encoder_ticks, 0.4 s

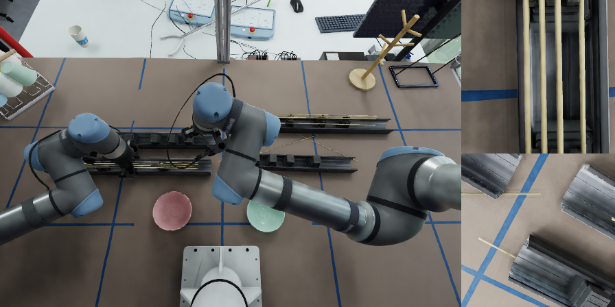R joints 29 -35 87 -86 96 222, 502 61 173, 30 17 -94, -49 87 0, 88. L joints -37 -104 -102 -104 -115 -152, 416 330 36, 0 1 -100, 100 -1 0, 58. Camera 164 -16 808, 37 -2 -93, -1 -100 2
2379,1645,3040,1068,3140,4577,88,1630,866,890,860,743,318,58

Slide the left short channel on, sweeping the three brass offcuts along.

2378,1650,3029,1067,3143,4580,87,1630,866,890,859,744,317,80
